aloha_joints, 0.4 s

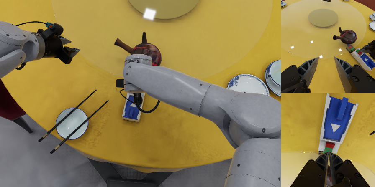R joints -20 -69 -8 -82 -40 -23 62, 443 -11 67, 21 6 -97, -9 100 4, 0. L joints -5 -28 26 -93 -84 30 -9, 518 208 192, 47 -39 -79, -63 -78 1, 43. Camera 130 -48 940, 31 3 -95, 8 -100 0
[-0.081, -0.495, 0.447, -1.629, -1.466, 0.526, -0.155, 0.52, -0.355, -1.197, -0.145, -1.437, -0.695, -0.407, 1.084, 0.00]

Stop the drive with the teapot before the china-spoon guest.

[-0.081, -0.495, 0.447, -1.629, -1.466, 0.526, -0.155, 0.52, -0.356, -1.185, -0.146, -1.474, -0.695, -0.382, 1.100, 0.00]
